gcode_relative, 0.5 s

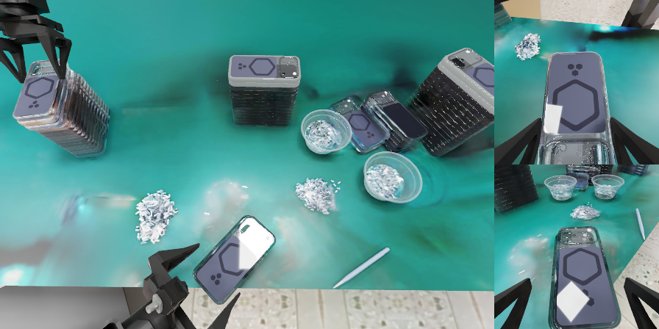R 559 -70 88, 86 24 -45, 27 -96 0, 98. L 417 397 177, -24 -68 -69, -94 34 0, 70. Camera 606 -110 512, 20 40 -90, 89 -46 -1

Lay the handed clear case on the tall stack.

T1 G91 G1 X1.9 Y-7.0 Z-4.7 A-0.1 B-0.1 C3.2 S99.8
T2 G91 G1 X0.0 Y0.0 Z0.0 A0.0 B0.0 C0.0 S64.9
